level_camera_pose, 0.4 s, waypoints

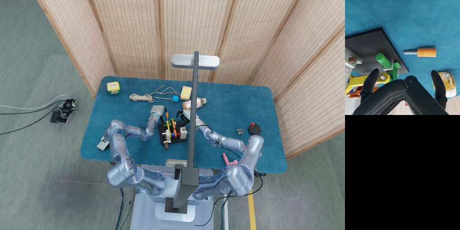R 59 1156 574, -90 40 -18, -20 1 98, 55, tips -36 93 120, -52 135 137, -52 87 95, -55 85 65, -70 83 53. L -36 1231 643, 62 78 -10, 13 2 99, 85, tips 29 83 135, 43 153 140, 38 76 82, 48 74 63, 62 70 51. Camera 1297, 2 88 47, 100 -2 0
R515789393410540482480501598055t500500500i500500500m500500500r500500500l500500500 L491808411562578490513502599085t500500500i500500500m500500500r500500500l500500500

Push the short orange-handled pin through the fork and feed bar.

R515789393410540481480500598061 L494810415542583464550512586091
